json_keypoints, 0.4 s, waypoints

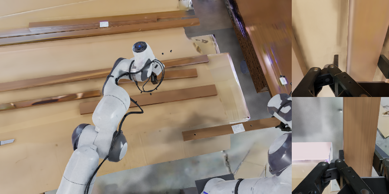R 279 -686 113, 0 0 -100, -100 2 0, 49. L 677 -144 22, -3 -25 -97, 100 -8 -1, 68. Camera 97 19 1260, 35 -6 -93, -18 -98 0
{"right": {"points": [278.6, -685.8, 233.4, 312.9, -686.5, 113.4, 244.1, -685.2, 113.4]}, "left": {"points": [680.9, -113.7, 137.8, 720.8, -147.0, 21.1, 633.5, -140.4, 22.2]}}

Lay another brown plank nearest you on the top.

{"right": {"points": [279.0, -685.8, 233.2, 292.7, -685.7, 113.1, 264.0, -685.2, 113.3]}, "left": {"points": [679.5, -111.5, 135.8, 721.1, -145.0, 19.8, 633.9, -138.5, 19.6]}}
